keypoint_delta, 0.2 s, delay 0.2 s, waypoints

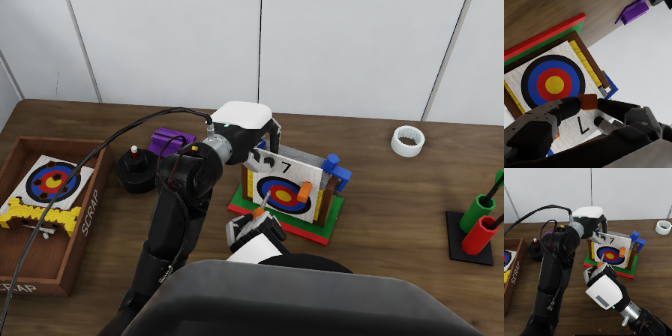R 7 687 414, -4 28 96, -83 -54 12, 16, tips -5 125 180, -4 159 176, -14 122 115, -33 124 111, -52 128 109. L 36 638 510, 49 87 2, 35 -22 91, 4, tips 9 134 173, 7 155 172, 17 123 114, 36 124 110, 55 128 108. Camera 815, 0 79 61, 100 0 0

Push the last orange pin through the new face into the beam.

R476490514492489502520503499t500500500i500500500m500500500r500500500 L500500500498501496501499504t500499500i500500500m500500500
